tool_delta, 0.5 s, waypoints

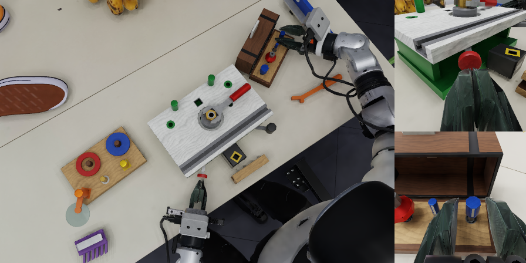R 216 729 436, -82 38 43, 47 0 89, 27. L 13 715 66, 16 10 98, 99 -1 -16, 0. Camera 771, 1 97 25, 100 -1 0

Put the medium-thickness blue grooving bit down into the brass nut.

R501500500500500500473 L500500500
